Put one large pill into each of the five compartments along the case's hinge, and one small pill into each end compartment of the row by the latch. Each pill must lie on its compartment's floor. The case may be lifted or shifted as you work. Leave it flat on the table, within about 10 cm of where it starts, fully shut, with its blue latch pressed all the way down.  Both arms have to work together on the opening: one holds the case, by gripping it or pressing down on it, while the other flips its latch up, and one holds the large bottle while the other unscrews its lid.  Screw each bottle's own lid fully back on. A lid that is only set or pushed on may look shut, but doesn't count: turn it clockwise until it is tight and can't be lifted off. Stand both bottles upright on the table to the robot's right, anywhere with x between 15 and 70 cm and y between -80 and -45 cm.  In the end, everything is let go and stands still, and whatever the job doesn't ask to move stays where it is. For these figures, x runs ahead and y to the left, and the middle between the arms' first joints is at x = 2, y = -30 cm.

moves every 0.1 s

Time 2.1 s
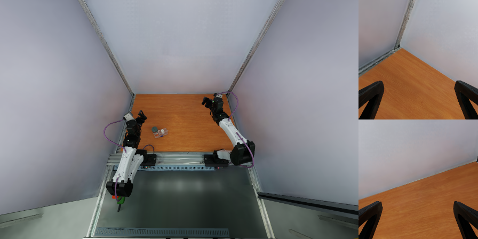C560 R558670397496534594593535491092 L413671363476521595584455531093

R486503494498495497484 L499506503501506503489
R472507488496490494484 L498512507502511505489
R468508486495488493489 L498513508503513506493
R461508482495485491500 L502508510506517509500
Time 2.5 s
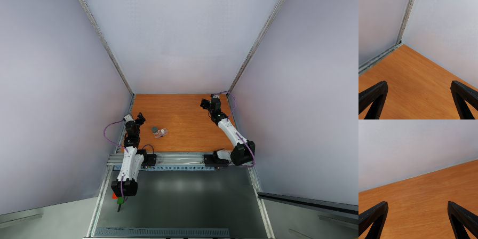C560 R551673395490539592595532497077 L411678363480524595586457529082

R462507481495484490500 L507501513509522510500
R466505482496485491500 L507499513510521510500
R464503481496484491500 L507500513510522511500
R463502481496484490500 L510499513510524512500
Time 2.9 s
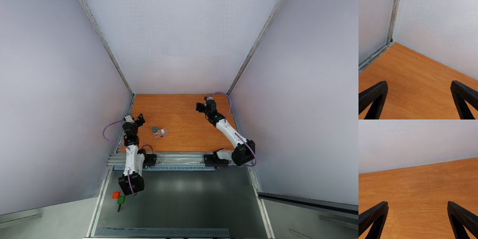C560 R540677389480546586597525509077 L410684366494521598591460514082

R465499483497485491500 L509496511511522512500
R462497484498484491500 L508496511511523513500
R461498485497484491500 L509496511512524514500
R464500487497485491500 L507495509512521513500
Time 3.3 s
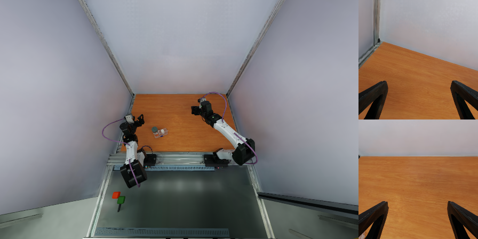C560 R528680384471553580596518523077 L409689370510519598593465497082

R461501485497484491500 L506497509513522514500
R461502484496484491500 L507497508514522515500
R464500485497485492500 L505494507514520515500
R462500485497484491500 L506495506514521515500
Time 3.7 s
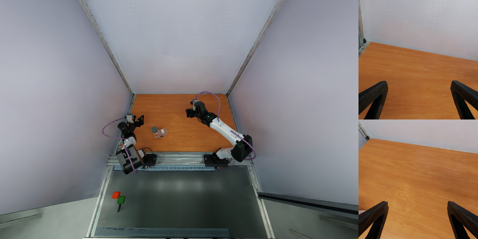C560 R517683378463560571592512537077 L409695373526516595593469480082

R462501484497484491500 L505496506514522515500
R464500485497485491500 L503495506513520515500
R462501483496484491500 L501495508513520515500
R462502482496484491500 L501491509515521517500
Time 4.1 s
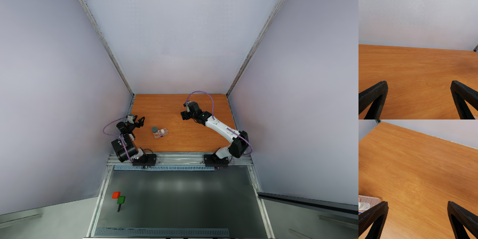C560 R506685374459566562587507550077 L409700375541514590590476463082

R465501484496485492500 L499492509515519516500
R463503483496484492500 L499499508513519515500
R462504482496483491500 L499502507513520514500
R465502483496484492500 L498501507512519513500
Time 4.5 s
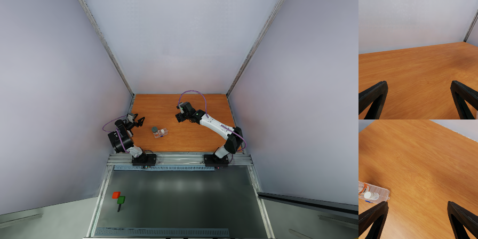C560 R495688369456573552579504562076 L409703378555512583583487446082

R463503481496483492500 L498498504509514510500
R462504480495483491500 L500496500507509507500
R465503481496484492500 L501495497505505504500
R463505480495483491500 L499496498503503503500
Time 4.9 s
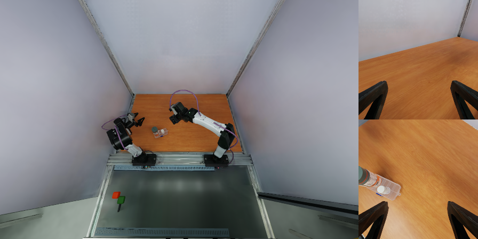C560 R483690364455579541569502573076 L409703379561511579579495439082

R464507478495482490500 L498496499502502502500
R467504480495484491500 L498496499502502502500
R466506478495484492500 L498495500502501501500
R466508476495484491500 L497494500503501501500
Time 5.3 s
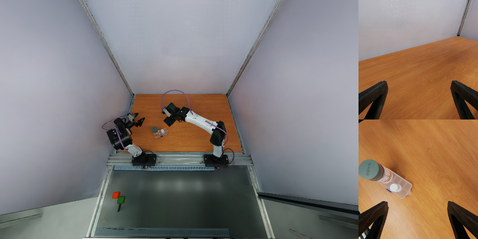C560 R472693360456584531558501582076 L409703379561511578579495439082

R464508476495484492500 L497494500503501501500
R462509475495486492500 L497494500502501501500
R463512474495487493500 L497496499
R466511475496489493500 L497496499
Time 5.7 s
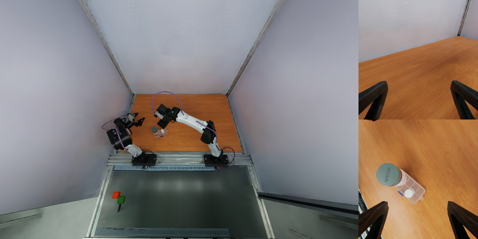C560 R459696355457588522547501588076 L409703379561511578579497439082

R477508480497492495500 L498496499
R482507482498494496500 L498496499
R486505485498496497500 L497496499
R484502488499497498500 L498496499
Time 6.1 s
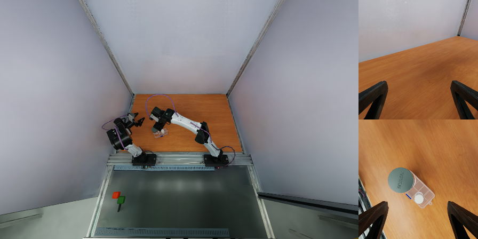C560 R452699351459589518542502591076 L409703379561511578579497439082

R484502488 L497496499
R488504488 L497496499
R491503489 L497496500
R492501491 L498496499
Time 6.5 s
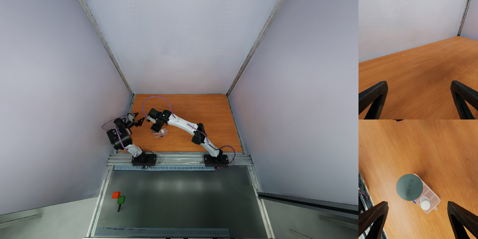C560 R448701348459590516540502592076 L409703379561511578579497439082

R492500493 L498496500
R493501493 L497496499
R493501493 L497496499
R496501493 L498496499
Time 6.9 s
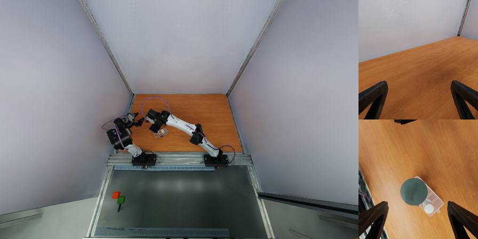C560 R445702347459590515540503592076 L409703379561511578579497439082

R497499495 L498496500
R500499496 L498496499
R500498497 L498496499
R500498497 L498496500
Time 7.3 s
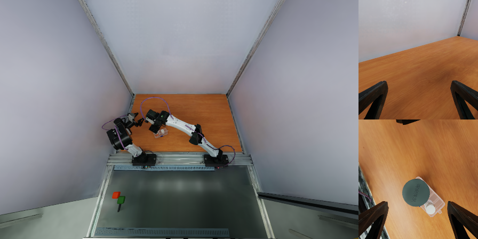C560 R445702347459590515540503592076 L409703379561511578579497439082

R500498497 L498496499
R500498497 L497496499
R500498498 L497496499
R500498498 L498496499
R500498498 L498496499
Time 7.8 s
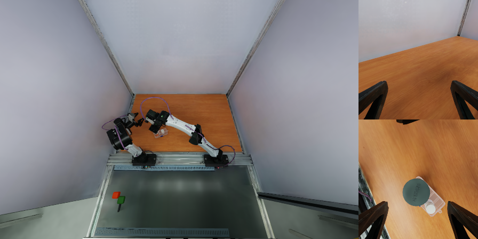C560 R445702346459590515540503592076 L409703379561511578579497439082

R500499498 L498496500
R500499498 L498496499
R500499498 L497496499
R500499498 L497496499
R500499498 L498496499
R500499498 L498496500
R500499498 L498496499
L497496499
L497496499
L498496499
L498496499
L497496500
L498496499
L498496499
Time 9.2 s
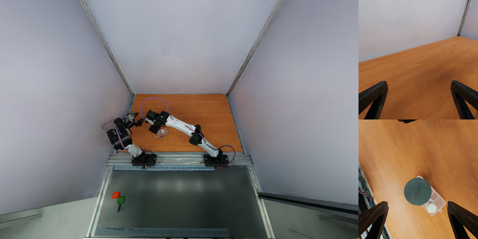C560 R445702346460590515540502591076 L409703379561511578579497439082

L497496499
L498496499
L498496500
L497496500
L497496499
R494511502 L498496499
R490519503500499499500 L498496499
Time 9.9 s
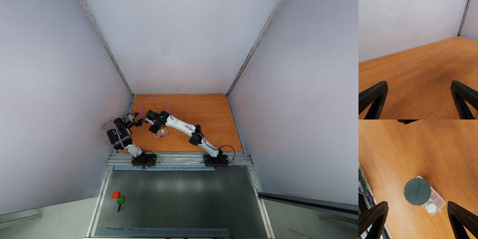C560 R444702346460590516541502591076 L409703379561511578579497439082

R488523504 L497496500
R489523503499499499500 L497496500
R492519502 L498496499
R493511502500499500500 L498496499
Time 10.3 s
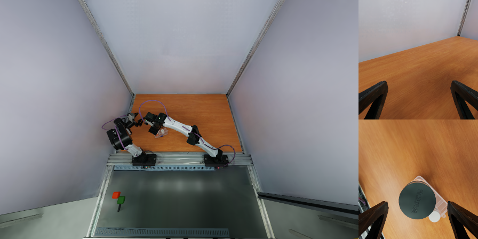C560 R443711346464592514541502591076 L409703379561511578579497439082

R493507502 L498496499
R494507501 L497496500
R497510500499499499500 L498496500
R498510500 L498496500
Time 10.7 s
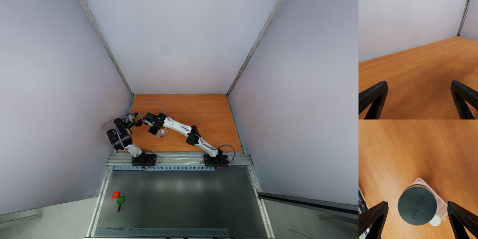C560 R442712347464592514541502591076 L409703379561511578579496439082

R498512500499499499500 L498496500
R499513499 L498496500
R498509500499499499500 L498496500
R498508500 L497496500
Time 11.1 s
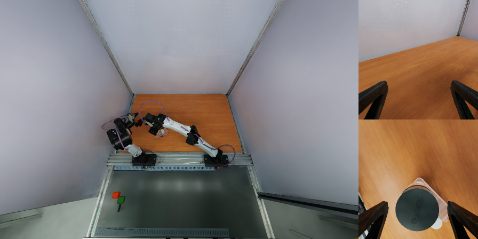C560 R442715347465593514541502591076 L409703379561511578579496439082

R498506500 L498496500
R500503499 L498496501
L499497501
L499497501
L499497501
L499497501
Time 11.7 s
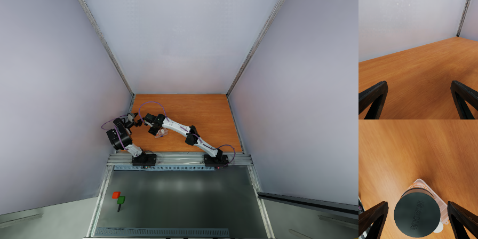C560 R441716347465593513541502591076 L409703379562511578579496438082

L499497501
L499498500
hold
hold
hold
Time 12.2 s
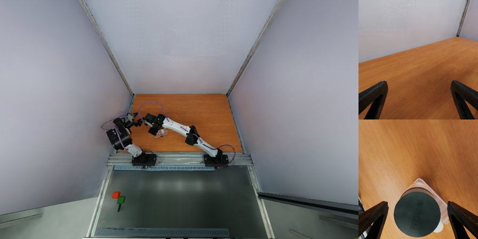C560 R441716347465593513541502591076 L409702379562511578579496438082

R501500500500500500460
R501500500500500500460
R501500500500500500460
R501500500500500500460
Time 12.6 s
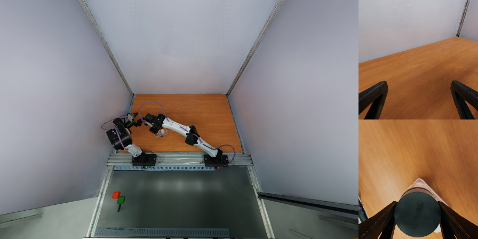C560 R441716347465593513541502591050 L408702379562511578579497438082

R501500500500500500460
R501500500500500500460
R500485500502500503490
R500470500503500506490
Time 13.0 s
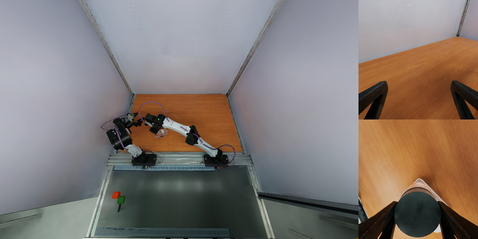C560 R441716347465593513541502591050 L408702379562510578579497438082

R500463500503500507490
R501449501503501511490
R502435503504503515490
R502434504504503515490
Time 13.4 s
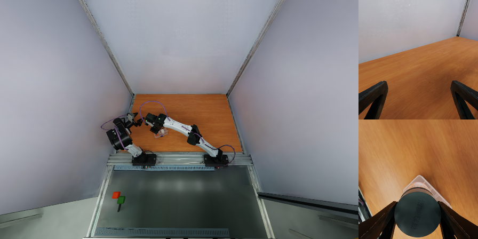C560 R444711346464592514541502591050 L408702379562510578579497438082

R507438510500508518490
R512452515495514520490
R522470518490519518490
R523473524489522520490
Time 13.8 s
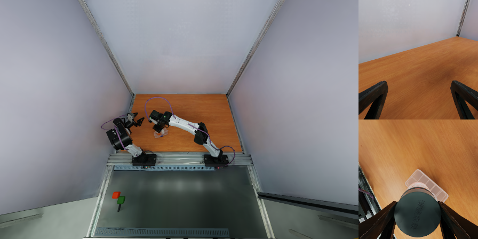C560 R451705347458590512550511586050 L408702379562510578579497438082

R517470527489523522490
R515469524489522523490
R515469522488522522490 L515500497500505500500
R516471521488522522490 L530501495500510500500
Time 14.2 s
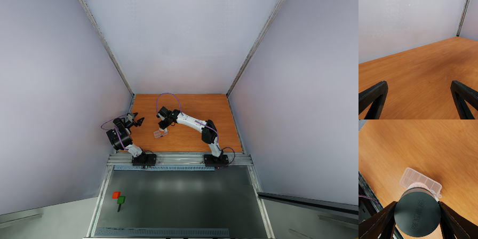C560 R460704352451586511565528571050 L409702379562510578578497438082

R508471516492516518490 L529501495500510500500
R508473517492516517490 L539504492500513500500
R510475517491516517490 L542508490498514499500
R508478513493513515490 L535509490498511499500
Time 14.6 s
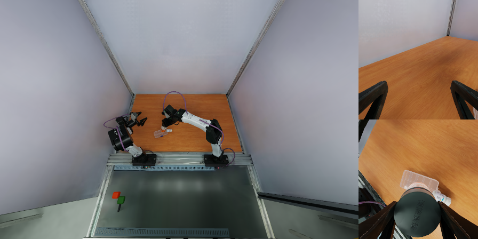C560 R466704355445583511572540557050 L418700378571510570570500429082

R514476517492515516490 L540510488497512498500
R513472519492517517490 L542511486497513498500
R508473514494513516490 L534511488497510498500
R512473517493515516490 L540509488498512499500
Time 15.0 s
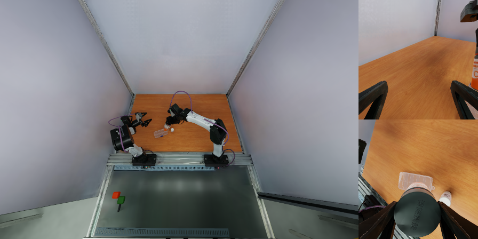C560 R472704358441580511576550541050 L429701376579510561561499421082

R513474518492516517490 L541509487498513499500
R509476514494513514490 L533507489499510500500
R513476517493514515490 L538507488499512500500
R513475518492515516490 L539508487499513500500
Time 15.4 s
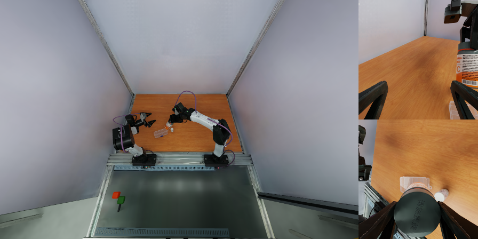C560 R478703361437577513577559526050 L439702374585510551552499414082

R510477514494512514490 L532509488498510500500
R515477517493515515490 L537509487498512500500
R515476518492516516490 L538510488498512499500
R510477513494512514490 L531510490498509499500
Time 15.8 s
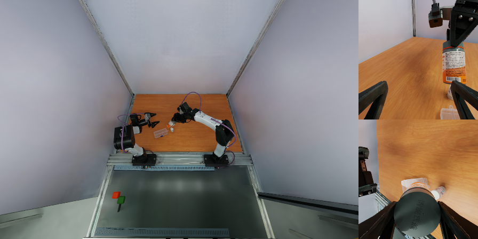C560 R485704364434574515575566508050 L449702372591510540540501408082

R512476517494513514490 L533511490497510499500
R509476516495512514490 L528511491496508500500
R510479514494511514490 L529511492496508500500
R507478513497509512490 L523510494496506500500
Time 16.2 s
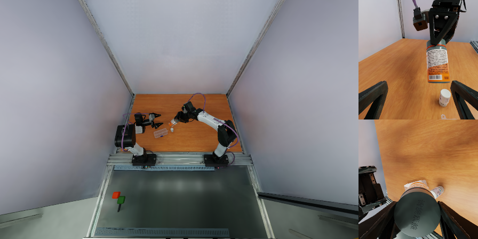C560 R490703367431571517571570493050 L458702369595509530530501404082

R504477512498507511490 L518511497496504500500
R502477510499506510490 L515509500497503500500
R504478510499506510490 L515507501497503500500
R505479510500506509490 L515506501497503500500
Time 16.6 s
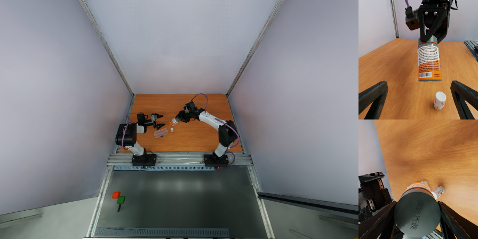C560 R492703369430569518567573485050 L462703367597509524524500403082

R504479510500506509490 L514505501498502500500
R502479510500505509490 L512506501497501501500
R502479510501504509490 L513507501497501501500
R502480510501504508490 L512507501497502501500
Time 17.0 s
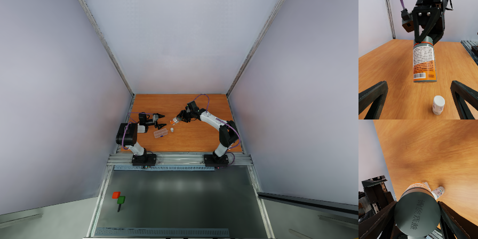C560 R494703370429568519564574480050 L466703367597509521521501402082

R501480508501503508490 L510507501497501500500
R499479507502502507490 L507508501496500500500
R497479506503501507490 L504509501496499500500
R497479506504501506490 L504508501497499500500
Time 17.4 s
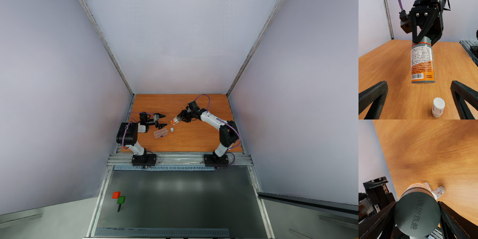C560 R494702370428567519563574477050 L467703367598509520520501402082

R497480507504501506490 L504507501497499501500
R497480506504501506490 L503508501496499501500
R497480506504501506490 L504508501496499501500
R498480506504501506490 L503507501497499501500
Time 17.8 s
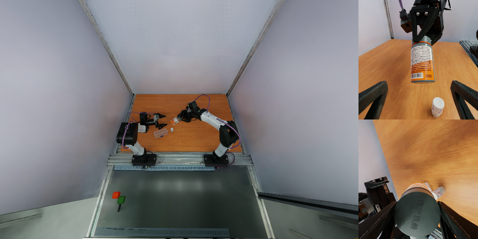C560 R494702370428567520563574477050 L467703367598509520520500402082

R497480507504501506490 L503506501
R497480507504501505490 L504506501
R497480507504501505490 L504506501
R497480507504500505490 L503506501
R497480507504500505490 L503506501
R497480507504500505490 L503506501
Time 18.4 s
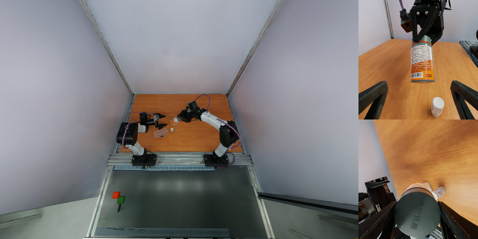C560 R494702370428567520563574477050 L467703367598509520520499402082

R497480507504501505490 L504506501
R497480507504501505490 L504506501
R497480507504501505490 L503506501
R497481507504500505490 L502505501
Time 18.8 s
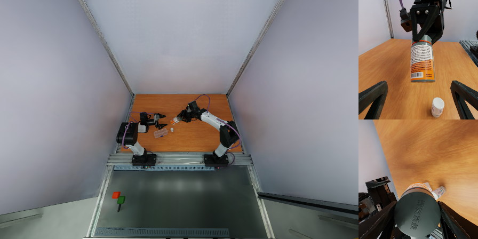C560 R494702370428566520562575477050 L467704367598510520520499402082

R497481506504500505490 L502505501
R497482507504500505490 L502505501
R497482507504501505490 L502505501
R497482507504501505490 L502505501
R498482507504501505490 L502505501
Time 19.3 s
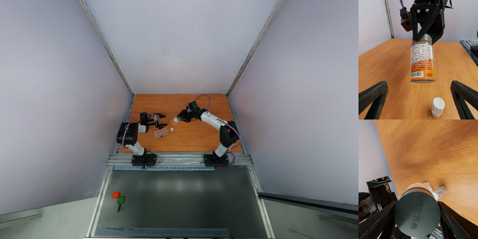C560 R494702370428566520562575477050 L467704367597510520520499402082

R498482506504500504490 L502504500
R498483506504500504490 L501503500
R498484506503500504490 L500502500
R498484506503501504490
R498484506503501504490 L500502500
R498484506503500504490
R498484506503500504490
R498484506503500504490
R497484506503501504490
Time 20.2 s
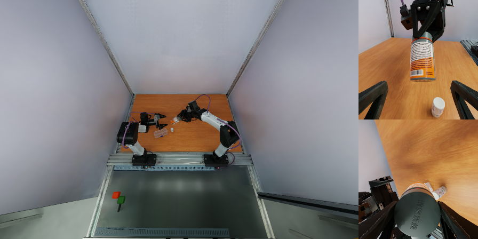C560 R495701371427566520562575477050 L468705367597511520521498402082

R497484506503501504490
R497484506503500504490
R497484506504500504490
R497484506504500504490
R497484506504500504490
R497484506503500504490
R497484506503501504490
R497484506503501504490
R497484506504500504490
R497484506504500504490
R497484506504500504490
R497484506503500504490
R497484506504500504490
R497484506504500504490
R497484506504500504490
R497484506503500504490
R497484506504501504490
R497484506503501504490
R498484506504501503490
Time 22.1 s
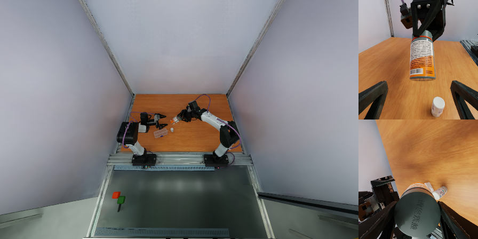C560 R494701371427565520561576477050 L468705367597511520521498402082

R498486505503500503490
R498486505503500503490
R498487505503500503490
R498487505503501503490
R498487505503501503490
R498487505503501503490
R498487505503500503490
R498487505503500503490
R498488505503500503490
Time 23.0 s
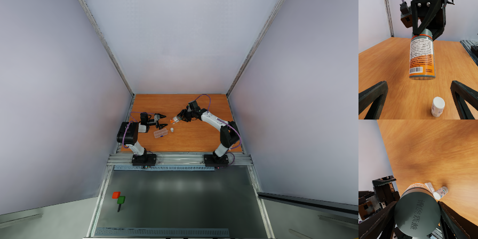C560 R494700371426564521561576478050 L468705367597511520521498402082

R498489505502500503490
R498489505502500502490
R498489505502500502490
R498489504502500502490
R498489504502500502490
R498490504502500502490
R498490504502500502490
R498489504502500502490
R498490504502500502490
R498489504502500502490
R498489504502500502490
R498489504502500502490
R498490504502500502490
R498490504502500502490
R498491504
R498491503
R498492503
R498492503
R499492503
R499492503
R498492503
R498492503
R498492503
R498492503
R498492503
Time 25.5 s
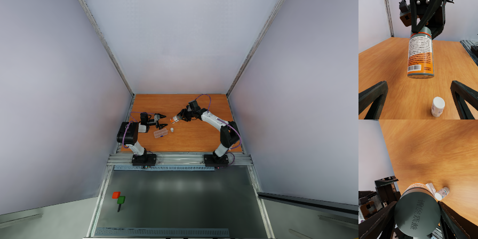C560 R494699372426564521560577479050 L468705367597511520521498402082

R499493502
R500496501
hold
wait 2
L512502503
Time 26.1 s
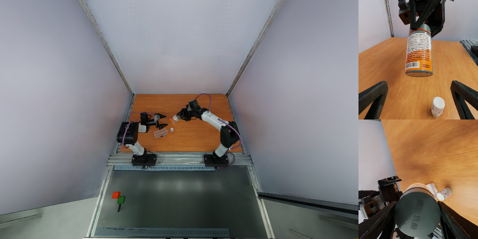C560 R494698372425563522559578479050 L468705367597511520521498402082

L523504506
L532504508
L531500512501498499500
L521495514502496498500
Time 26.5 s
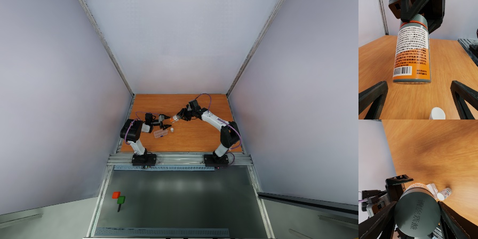C560 R494697372425563522559578479050 L477709367598512517517496402082

L516493514502495498500
L514493512502496498500
L514493510502496499500
L511494508502497499500
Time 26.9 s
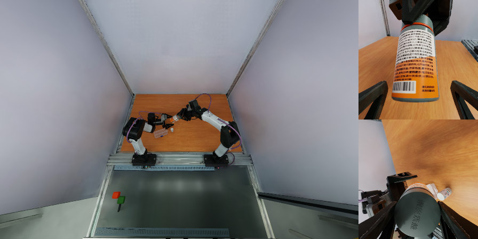C560 R494697372425563522559578479050 L482709369598512518519497402082

L508495507501497499500
L507495508501497499500
L508495508
L510495507
